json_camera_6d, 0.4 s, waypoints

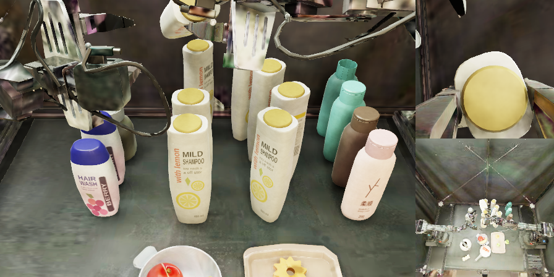R -19 -163 496, -70 -15 69, 9 -99 -13, 38. L -103 -122 533, 63 -38 68, -7 -90 -43, 50. Camera 577, -1 -75 -66
{"right": {"position": [-0.019, -0.163, 0.496], "rotation": [-0.705, 0.031, -0.708, 0.088, -0.987, -0.131], "gripper": 0.038}, "left": {"position": [-0.103, -0.122, 0.533], "rotation": [-0.773, -0.224, 0.593, -0.071, -0.899, -0.432], "gripper": 0.050}}

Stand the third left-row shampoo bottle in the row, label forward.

{"right": {"position": [-0.030, -0.141, 0.513], "rotation": [-0.612, 0.215, -0.761, 0.099, -0.934, -0.344], "gripper": 0.000}, "left": {"position": [-0.098, -0.116, 0.533], "rotation": [-0.781, -0.281, 0.558, -0.061, -0.854, -0.516], "gripper": 0.052}}
